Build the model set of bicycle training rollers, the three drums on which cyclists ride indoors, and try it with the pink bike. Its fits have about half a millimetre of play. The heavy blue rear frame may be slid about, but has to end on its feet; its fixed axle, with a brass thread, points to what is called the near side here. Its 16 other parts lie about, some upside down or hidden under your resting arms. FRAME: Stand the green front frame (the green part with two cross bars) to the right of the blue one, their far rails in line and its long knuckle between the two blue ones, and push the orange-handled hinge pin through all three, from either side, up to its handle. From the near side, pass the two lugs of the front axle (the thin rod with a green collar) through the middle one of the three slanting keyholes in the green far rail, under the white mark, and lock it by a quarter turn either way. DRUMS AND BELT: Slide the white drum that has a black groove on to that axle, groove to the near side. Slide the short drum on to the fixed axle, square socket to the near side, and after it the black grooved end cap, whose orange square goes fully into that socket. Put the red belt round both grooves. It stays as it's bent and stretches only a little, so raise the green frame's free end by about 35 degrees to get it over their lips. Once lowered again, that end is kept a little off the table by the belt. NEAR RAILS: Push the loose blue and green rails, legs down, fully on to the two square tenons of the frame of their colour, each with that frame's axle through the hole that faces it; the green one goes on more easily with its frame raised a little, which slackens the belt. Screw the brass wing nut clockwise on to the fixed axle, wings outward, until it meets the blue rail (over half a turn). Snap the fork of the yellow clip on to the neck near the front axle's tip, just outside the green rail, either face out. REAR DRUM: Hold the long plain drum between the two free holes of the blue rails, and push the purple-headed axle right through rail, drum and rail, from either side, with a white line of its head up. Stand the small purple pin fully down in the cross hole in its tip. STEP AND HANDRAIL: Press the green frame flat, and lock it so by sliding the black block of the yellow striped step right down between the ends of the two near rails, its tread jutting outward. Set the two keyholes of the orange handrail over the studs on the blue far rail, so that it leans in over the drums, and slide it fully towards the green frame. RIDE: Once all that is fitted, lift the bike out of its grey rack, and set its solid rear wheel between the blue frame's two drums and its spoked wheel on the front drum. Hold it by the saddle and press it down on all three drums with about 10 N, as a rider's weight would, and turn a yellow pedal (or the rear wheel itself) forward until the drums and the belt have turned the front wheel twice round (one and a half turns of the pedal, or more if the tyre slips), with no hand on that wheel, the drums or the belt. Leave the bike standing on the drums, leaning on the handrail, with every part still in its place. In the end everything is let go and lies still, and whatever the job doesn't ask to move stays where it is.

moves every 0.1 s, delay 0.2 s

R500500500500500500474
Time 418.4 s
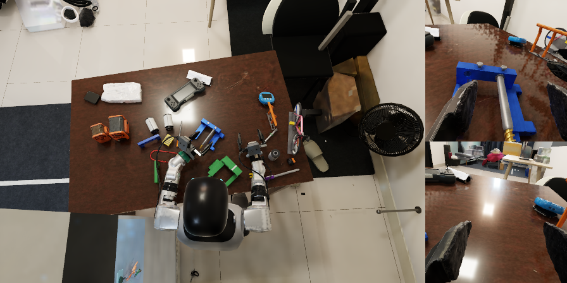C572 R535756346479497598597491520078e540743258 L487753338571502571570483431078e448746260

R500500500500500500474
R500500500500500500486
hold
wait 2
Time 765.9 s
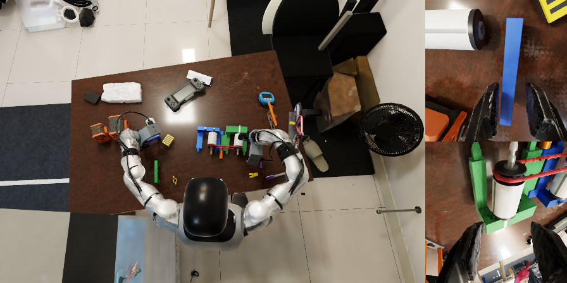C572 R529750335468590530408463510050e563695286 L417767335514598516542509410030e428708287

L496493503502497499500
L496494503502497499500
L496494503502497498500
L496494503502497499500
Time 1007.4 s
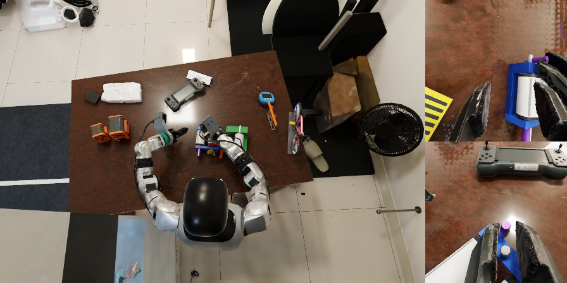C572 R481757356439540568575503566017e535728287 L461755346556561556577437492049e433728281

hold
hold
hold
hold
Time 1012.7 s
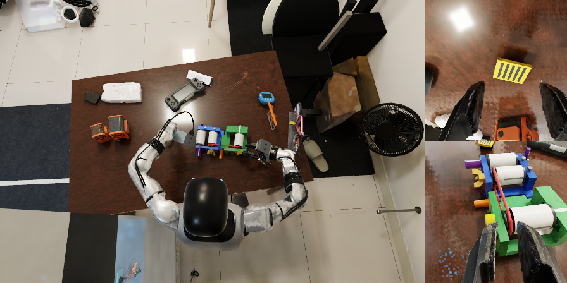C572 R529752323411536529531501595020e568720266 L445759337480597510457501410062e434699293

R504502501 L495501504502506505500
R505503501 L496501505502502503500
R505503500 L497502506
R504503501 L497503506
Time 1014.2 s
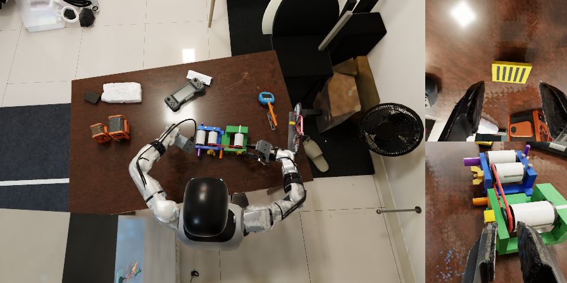C572 R529753323411536529532500595020e568721267 L443762337474595514448498414062e435700293

R502500501 L500499502
R502500501 L499499502
R502500501 L499498502
R502499501 L499499502
R502500500 L500499502
R502500501 L499498502
R502500501 L500498502
R502499501 L500499502
L499498502
L499498502
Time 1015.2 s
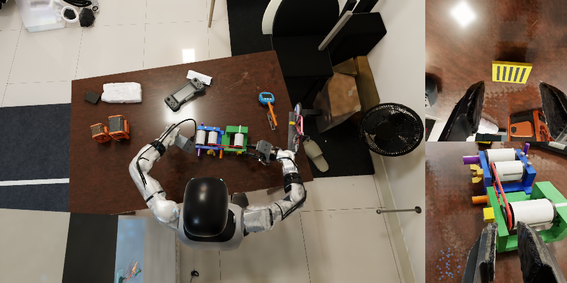C572 R529753323412536530532500595020e568721267 L443762337474595514448498415062e435700293

R501499500500500500480 L499505502
R501499500500499500480 L499509502
R500499500500500500493 L499510503
L499508503
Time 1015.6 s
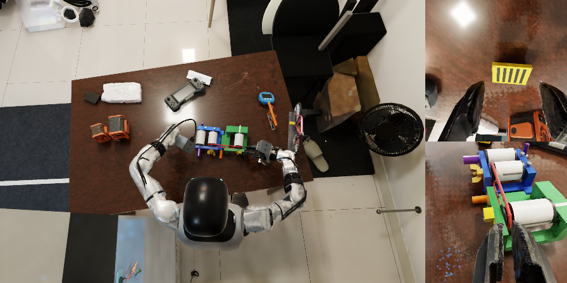C572 R530753323412537530532500595004e568721267 L444763337474596514448498415062e435701294

L499507503
L498507502
L498506502
L498506502
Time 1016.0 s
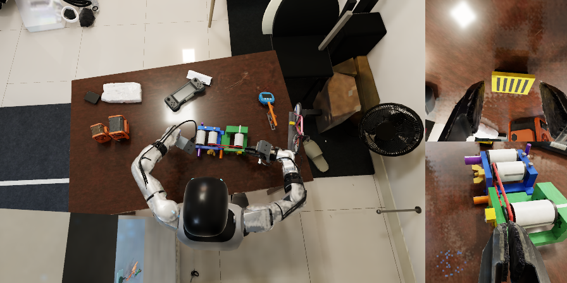C572 R529753323412537529531500595000e568721267 L444766337474596514448499414062e436703294

L498506502
L498503502
L498501502
L499499502
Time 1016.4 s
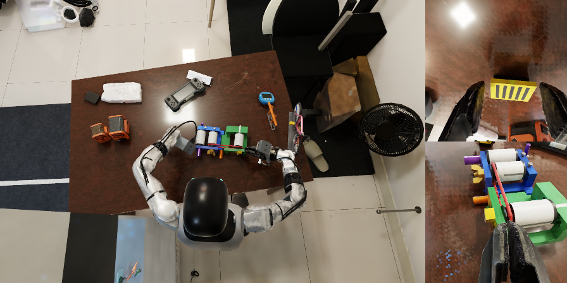C572 R529753323412537529532500595000e568721267 L443769337474596514448499414062e436704294

hold
hold
hold
hold
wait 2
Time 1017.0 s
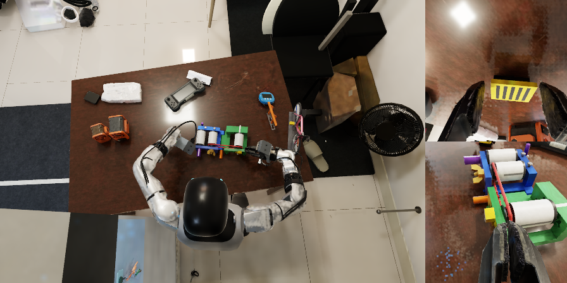C572 R529753323412537529532500595000e568721266 L443769337474595514448499414062e436704294

L500500501501500500460
L500500501501500500460
L500500500500500500460
L500500500500500500460
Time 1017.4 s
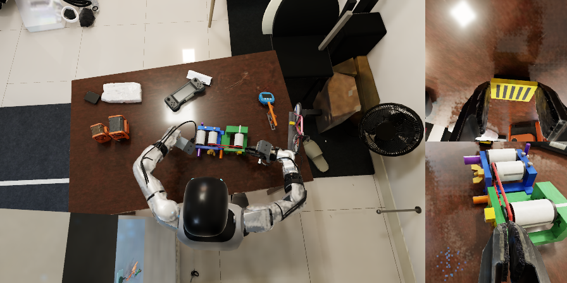C572 R529753323412537529532500595000e568721266 L443769338474595515448499414048e436704294

L500500500500500500460
L500500500500500500460
hold
hold
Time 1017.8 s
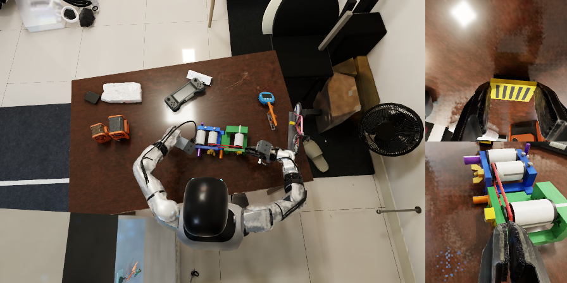C572 R529753323412537529532500595000e568721266 L443769338474595515448499414047e436704294

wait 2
R499502500 L501489500
R499504499 L503478499500501500490
R498506499 L515473496500508499490
R497507498 L526474493500513499490
R497507498 L525482493500512499490
R497507497 L527483493500513500490
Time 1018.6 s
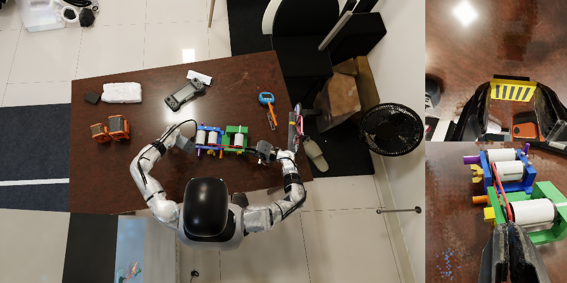C572 R529754323412536530532500595000e568721266 L445762337474595516444499417047e435700294

R497508497 L530482493501515500490
R498507497 L526484495501513500490
R499507498 L528485494501515499490
R499507498 L532483493500517499490
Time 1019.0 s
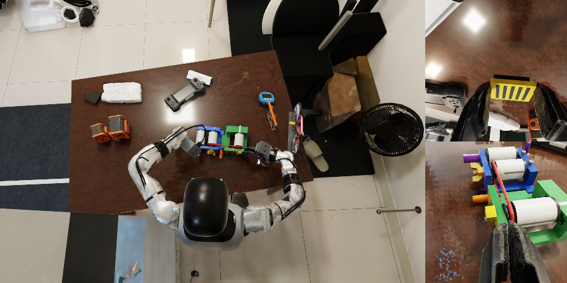C572 R529755323412536530532500595000e567722266 L454756335477595520431499428047e435696294

R499506498 L527486494500514499490
R499506498 L529488493500514500490
R499507498 L533489492501516500490
R498506498 L527490494501513499490
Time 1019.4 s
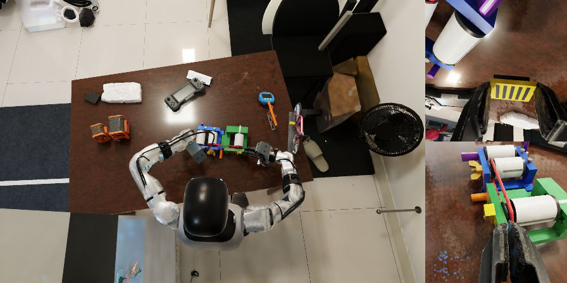C572 R529756323412536531533500594000e567723266 L463751332480595524420498441047e437693295

R498506498 L527493493500514499490e511490504
R498506498 L532493493500517499490e515489505
R499507498 L539497489499520499490
R499507497 L538502487498520500490
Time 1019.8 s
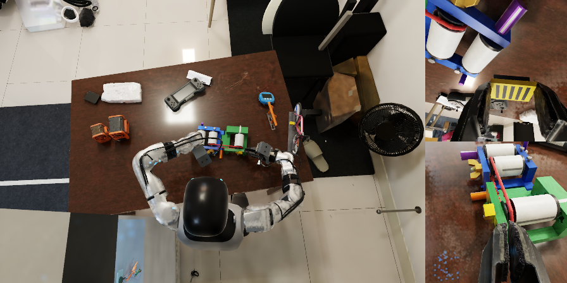C572 R530757323412535532534500594000e566723267 L473747330485595529410499456047e441691296

R499507497 L538502488499520500490
R499507497 L537502490500519499490
R498508497498499499500 L536502493500518499490
R498507496 L534501494500517499490
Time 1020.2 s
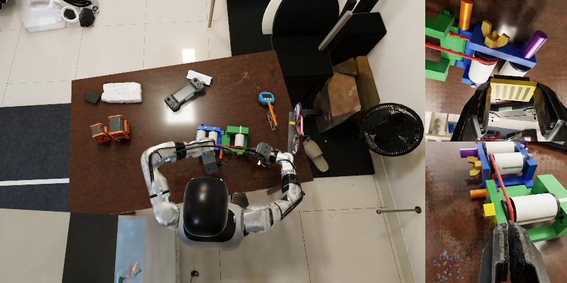C572 R530758323412535532534500594000e566724267 L488749325492595530401497483047e449690299

R498506496 L525500496500512499490
R498507495498498498500 L520500497500510499490
R498507495497498498500 L518500497500509498490
R498508495497498498500 L518500497500509498490
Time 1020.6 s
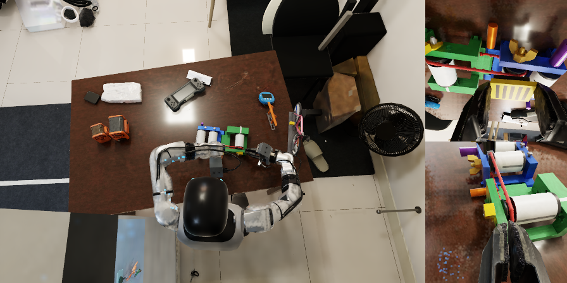C572 R530759323412535532534500594000e565724267 L497750322497595530400497501047e456691300

R498507495497498499500 L515499498501507498490
R498507495497498499500 L512499498501505499490
R498508495497499498500 L508500499
R498510494497499498500 L505501500
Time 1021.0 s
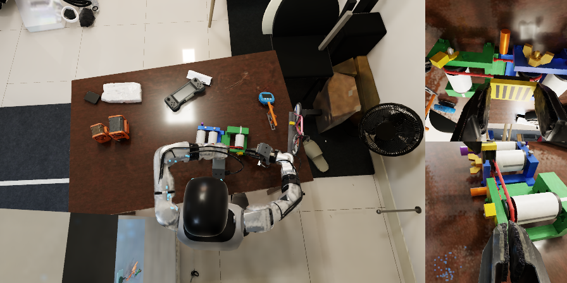C572 R530759323412536531534500594000e565724267 L502751321500595530401497510047e459692300

R498509494497498498500 L503502501
R499509494497498498500 L502504500
R499509494497498498500 L501505500
R499509494497499498500 L501505499
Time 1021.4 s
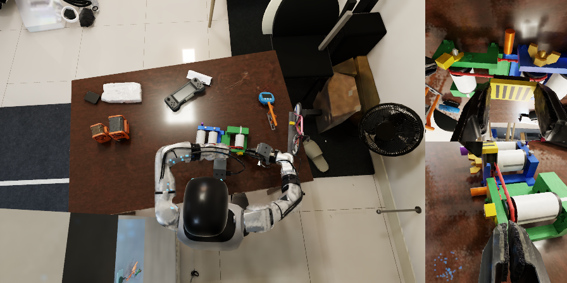C572 R530759323412536532534500594000e565724267 L503751321501595531401497511047e460692300

R498509494497499498500 L501505499
R498509494497499498500 L501505499
R498509494496498498500 L501503499
R499509494496498498500 L502502499
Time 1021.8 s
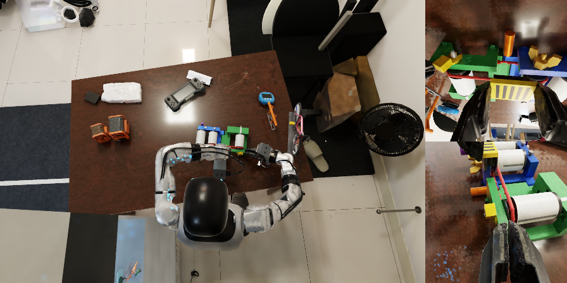C572 R530759322412536532534500594000e565724267 L503753321501595531401497511047e460693300

R499509494496498498500 L502501499
R499509495497499498500
R499509495497499499500
R499509495497499499500
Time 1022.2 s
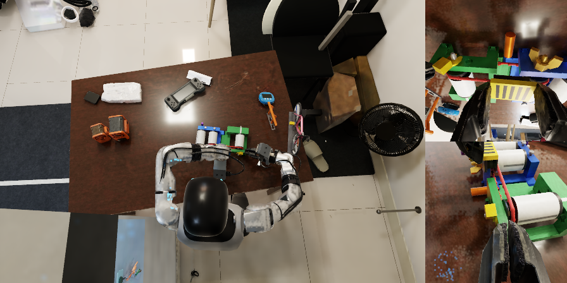C572 R530759322412536531534500594000e565724267 L503753321501595531401497511047e460693300

R499509495497499498500
R499508495496499498500
R499509495496499498500
R499509494496498498500
R499509494497498498500
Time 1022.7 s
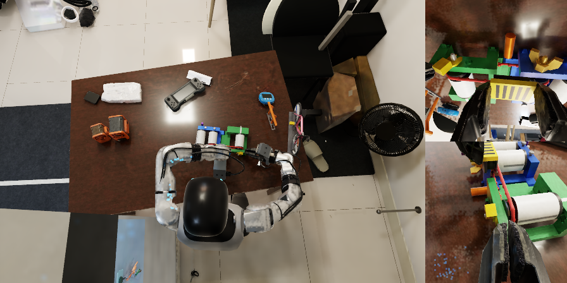C572 R530759322412536532534500594000e565724267 L503753321501595531401498511047e460693300

R499509495496499498500
R499508495497499499500
R499509495496499498500
R499509495496499498500
R499509495496499498500
R499509494497499498500
R499508494497499499500 L500501500
R499508494497498499500 L501502500
R499508494497498499500 L501502501500500499490
R499508495497499499500 L501502501
R498508495497499499500 L500502501
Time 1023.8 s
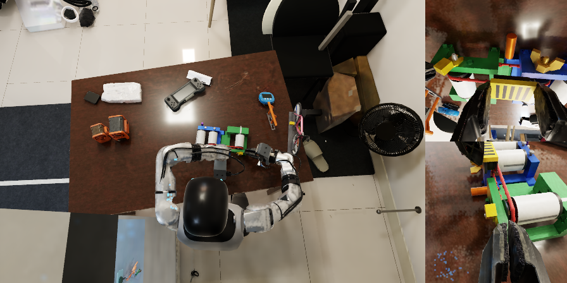C572 R530759322412536531534500594000e565724267 L503754321502595530401498511047e460694300

R499508495497499499500 L500503501
R499508495497499499500 L499503501
R499508495497499499500 L499503501
R498508495497499499500 L498503501
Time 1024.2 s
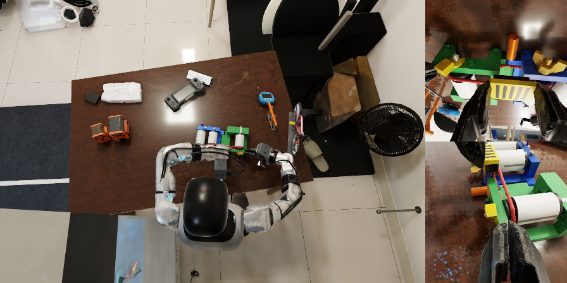C572 R530759322412536531533500594000e565724267 L504754321503595530401500511047e460694300

R498508495497499499500 L498504501
R498508495497499499500 L499503500
R499508495497499499500 L498502500
R499508495497499499500
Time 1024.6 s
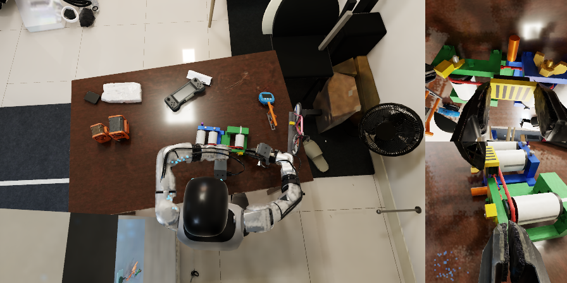C572 R530759322412536531533500594000e565724267 L504755321503595530401500511047e460695300

R499508495497499499500
R498507495497499499500
R498507495497499499500
R499508495496499499500
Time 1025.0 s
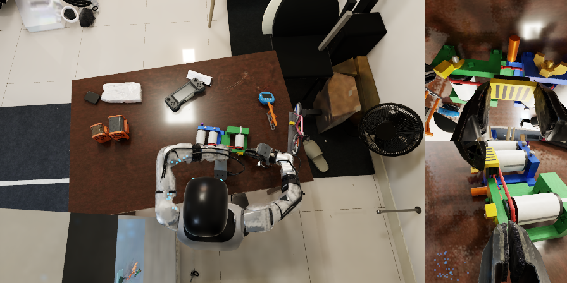C572 R530759322412536531533500594000e565724267 L504755321503595530401499511047e460695300

R499508495496499498500
R499508495496499498500
R499508495497499499500
R499508495497499499500
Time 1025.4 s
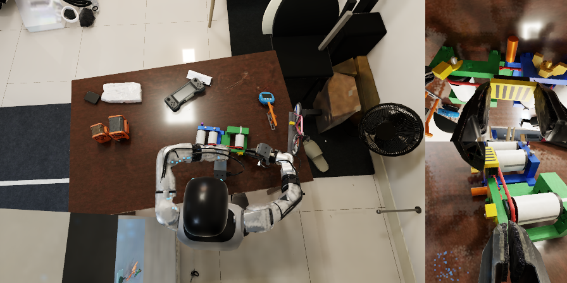C572 R530759322412536531533500594000e565724267 L503755321502595531401499511047e460695300

R499508495497499499500
R499508495497499499500
R499508495497499499500
R498508495497499499500
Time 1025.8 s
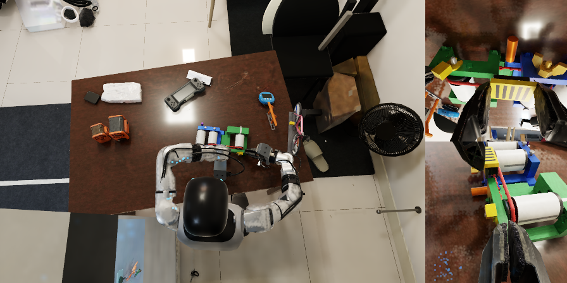C572 R530759322412536531533500594000e565724267 L503755321502595531401499511047e460695301

R498507495497499499500 L501501500
R498507495497499499500 L501502500
R499508495497499498500 L500502501
R499508495497499498500 L500502501
R499508495497499499500 L501503500
R499508494497499499500 L501503500
R499508495497499499500 L501503500
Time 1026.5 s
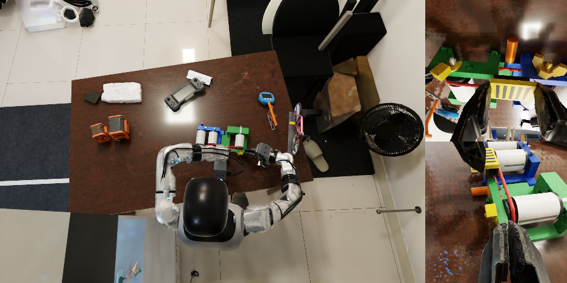C572 R530759322412536531533500594000e565724267 L503756321502595531401499511047e460695301

R499508495497499499500 L500503500
R499508495497499499500 L500503500
R499508495497499499500 L500503501
R498508495497499499500 L500504501
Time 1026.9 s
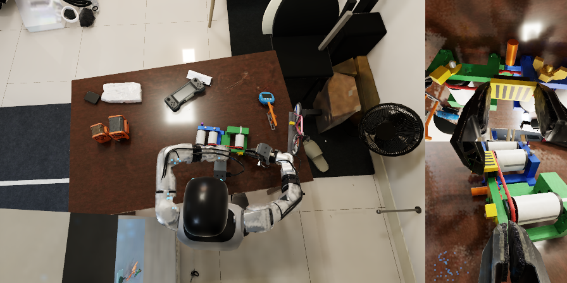C572 R530759322412536531533500594000e565724267 L503757321502595530401499511047e460696301

R498508495497499499500 L500504501
R498508495497499499500 L500503500
R499508495497499499500 L500503500
R499508495497499499500 L500503500
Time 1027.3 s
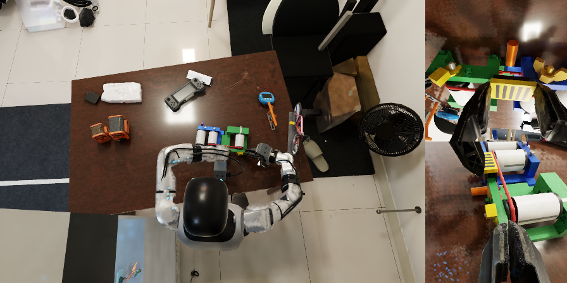C572 R530759322412536531533500594000e565724267 L503758321502595531401499511047e460696301

R499507495497499499500 L500503500
R498507495497499499500 L500503500
R498507495497499499500 L500503500
R499507495497499499500 L500503500
R499508495497499499500 L500503500
R500508495497499499500 L500503500
R499507495497499499500 L500503500
R498507495497499499500 L500503500
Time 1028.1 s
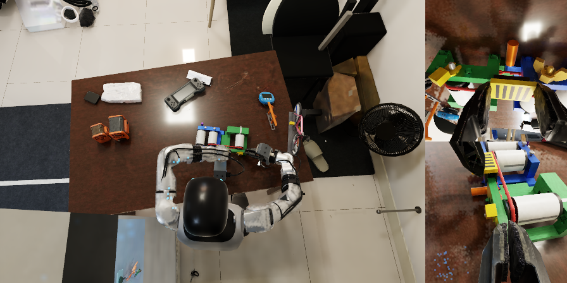C572 R530759322412536531533500594000e565724267 L503758321502595531401499511047e460696301

R499507495496499499500 L500503500
R499508495496500498500 L500503500
R499508495496500499500 L500504500
R499507495497499499500 L500506500
R500507495497499499500 L500507500
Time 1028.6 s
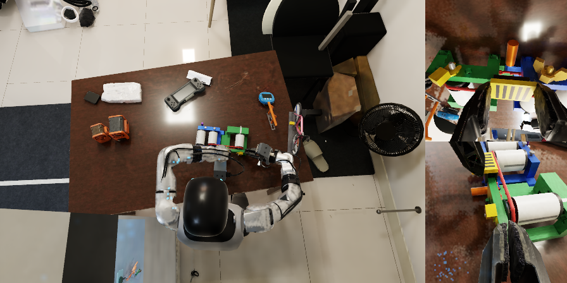C572 R530759322412536531533500594000e565724267 L503758321502595531401499511047e460696301

R499507495497499499500 L499508501
R499507495497499499500 L499509501
R499507495497499499500 L499511500
R499507495497499499500 L499512500
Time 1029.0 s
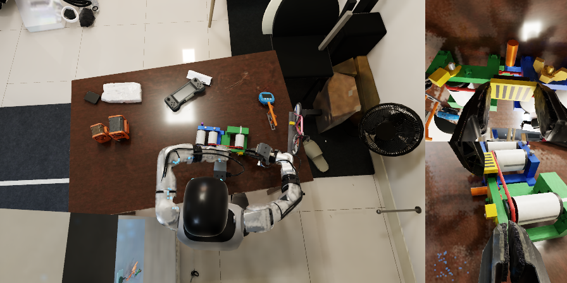C572 R530759322412536531533500594000e565724267 L503758321502595531401498512047e461696301

R499507495497499499500 L500512500
R499507495497499499500 L500513500
R499507495497499499500 L500515500
R499507495497499499500 L500513500
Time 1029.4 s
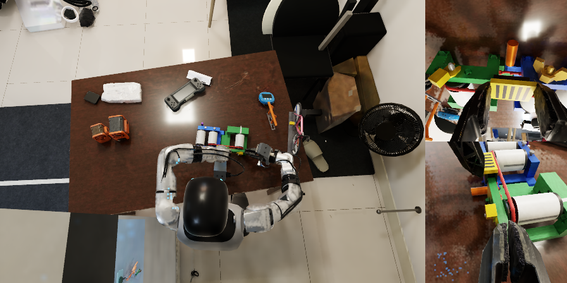C572 R530759323412536531533500594000e565724267 L503758321502595531401498512047e461696301

R499507495497499499500 L499505500
R499507495497499499500 L499504499
R499507495497499499500 L499503500
R499507495497499499500 L499503500
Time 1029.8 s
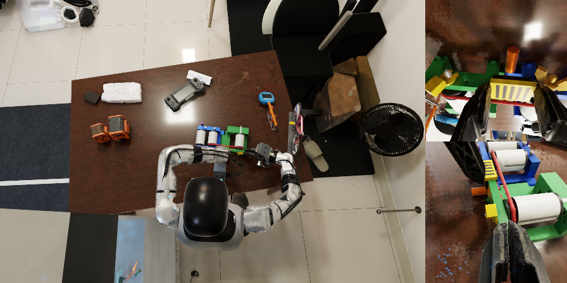C572 R530759322412536531533500594000e565724267 L503761321503595531401499511047e461698301

R500507495497499499500 L499504499
R500507495497499499500 L499504500
R499507495497499499500 L499503500
R499507495497499499500 L499503500
R499507495497499499500 L499503499
R499507495497499499500 L499503500
R499507495497499499500 L499503500
R499507495497499499500 L499503500
R499507495497499499530 L499503500499499500514
R499507495497499499530 L499503500499499500509
R499507494497499499521 L499503499499499500507
L501502498
R499497502
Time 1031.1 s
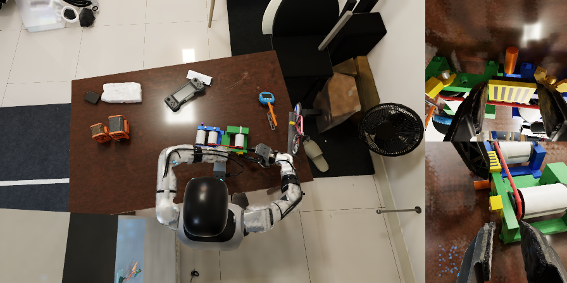C572 R530762320413540529533504594030e565724267 L503762321502595531401499511056e461698301

R499496502
R499496502
R499496502
R499496502
R499492502 L500493498
R499488503 L500487497
R499484503503499501500 L500481495
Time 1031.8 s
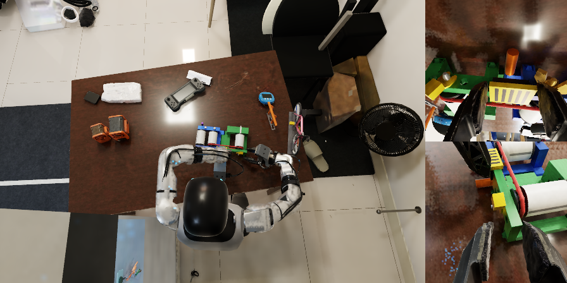C572 R530762320413540529533504594030e565725267 L503762321502595531401499510056e461698301

R499482504503500502500 L502479493
R499481505504500502500 L498480495497496497500
R499481506504501502500 L495482497494492494500
R503480509503504502500 L492487500492488491500
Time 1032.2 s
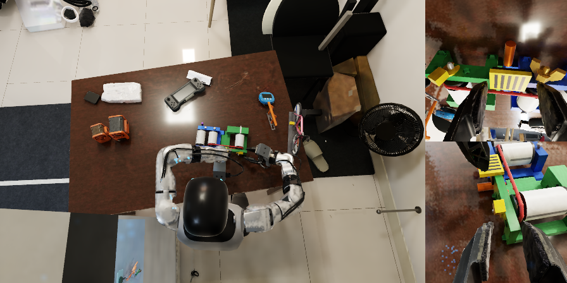C572 R530759320413540528532504595030e567723266 L502756320502595530400499510056e459695300

R507479512502507501500 L492491502491486489500
R511481517500510500500 L492493502491485488500
R512483519500513499500 L492494503490484488500
R514485521499514499500 L492494503490484488500
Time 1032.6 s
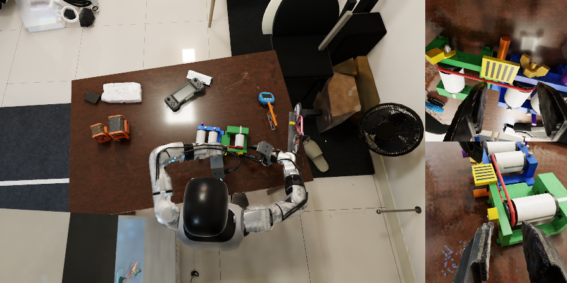C572 R532754323415540533538504593030e569720265 L498753321508597521401510491056e452694300

R514484521500514498500 L492494504490485488500
R514485521500514498500 L492493504491485488500
R514483521500514498500 L493492504491485488500
R514483522500515499500 L493492504490484488500
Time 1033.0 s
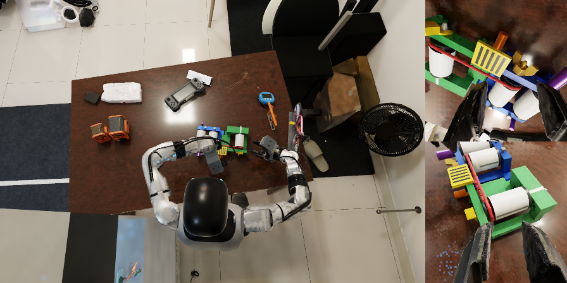C572 R537753328422545544551506586030e571717264 L494752322515598513406518472056e446695298

R515482522500515499500 L492492504490484488500
R514482522500514498500 L492492505491484487500
R515482522500514498500 L492492505491485487500
R515483522500514498500 L493492505491485487500
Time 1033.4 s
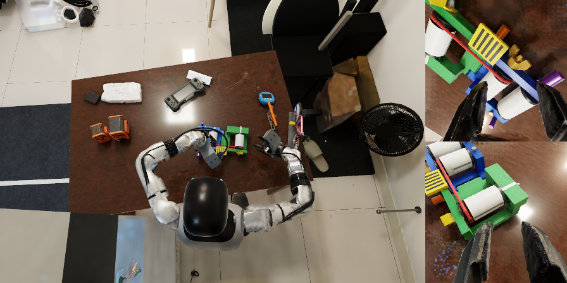C572 R542751333432549555565507575030e572714264 L490750324525597506416525451056e441697297

R515483521501515498500 L493491505491485488500
R516482521501515498500 L493491505491484488500
R515482521500514498500 L493491506491484487500
R516481522500514498500 L492491506491484487500
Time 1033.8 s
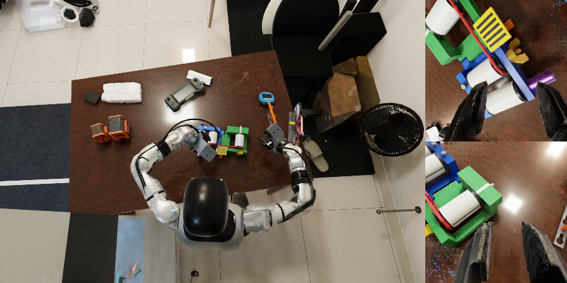C572 R548748340446554564579506561030e572711266 L485749326538593501433528431056e435698294

R517482521500515497500 L492490506491484487500
R518484520500515497500 L492490506491484487500
R517483520500515497500 L492490506491484487500
R518483521500515498500 L492490507491484487500
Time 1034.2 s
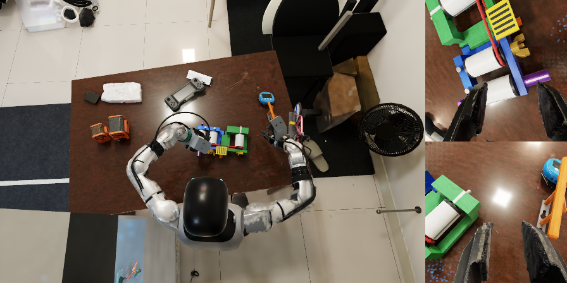C572 R553745346459559570588505547030e572709269 L481748328550587499452526416056e432700292

R516484520499515498500 L492490507491484487500
R516485519499514498500 L491490507491484487500
R516486518499514498500 L491490507491483488500
R511491512500509499500 L491489507491483488500
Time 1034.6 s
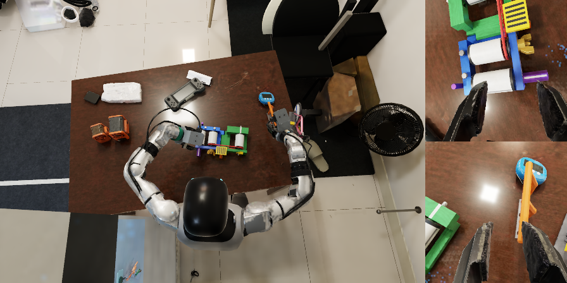C572 R559742352474562574595502531030e570708273 L477746330560580500473520406056e429701289

R506494507501505499500 L491489507491484487500
R502495505 L491490507492485488500
R500494505503500500500 L492491507494487489500
R500494505503500500500 L494491506495489491500
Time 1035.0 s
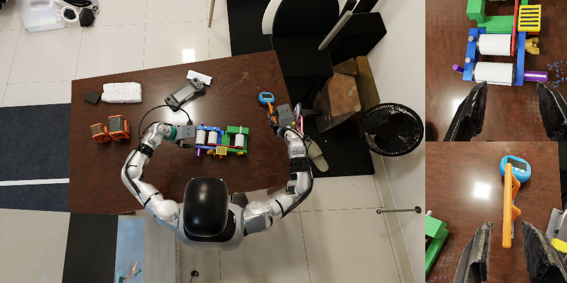C572 R562742354481564574597502523030e569707276 L474745332568573503492512401056e427702288

R499493505504500500500 L494492505495490491500
R499493505504500500500 L494491505495490492500
R499493505503500500500 L494492505495490492500
R499492505504500500500 L496492505496491493500
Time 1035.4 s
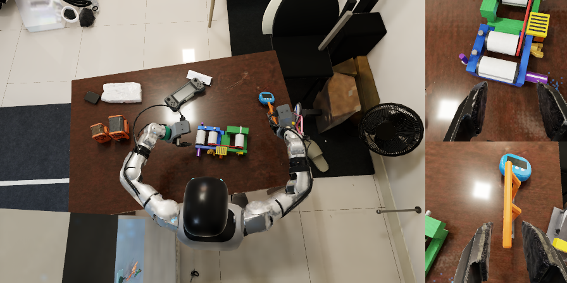C572 R562743354481565574597502523030e569708276 L471744333573567508506504400056e426703286

R499492505503500500500 L498494504498495495500
R499491505504500500500 L500494503500498497500
R499490505504499500500 L500495502
R499489505504499500500 L502495501
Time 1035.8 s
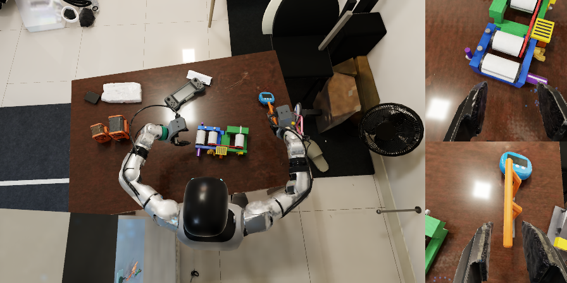C572 R562744354481565574597502523030e569708276 L469743334576564511515499401056e425703285

R499490505504500500500 L502495501
R500490505503500500500 L502495501
R500490505503500500500 L501495501
R500490505503500500500 L501495501
R500490505504500500500 L502495501
